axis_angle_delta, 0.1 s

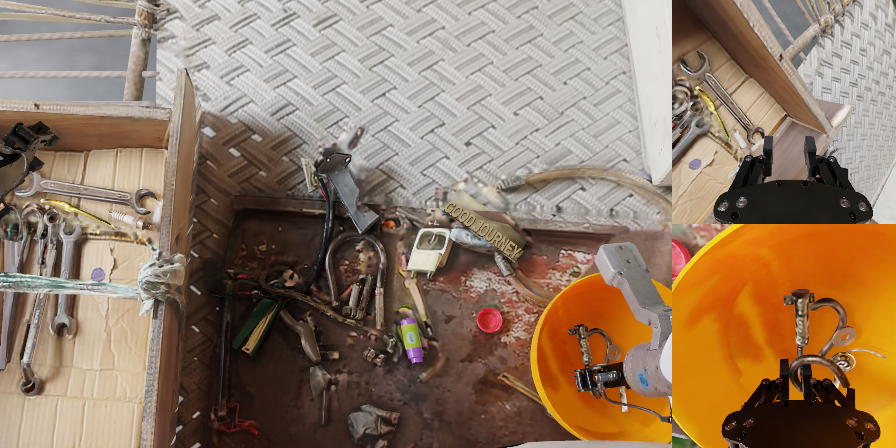R 243 -258 33, 4 11 -99, 13 -99 -11, 11. L 459 377 218, 59 -17 -79, 58 -60 56, 29. Camera 131 53 988, 31 0 -95, 1 -100 0

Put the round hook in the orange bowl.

right position: 0.0 0.0 0.0; rotation: -1.00 0.01 -0.02 0.4; gripper: 2.4
left position: 0.0 0.0 0.0; gripper: 3.0
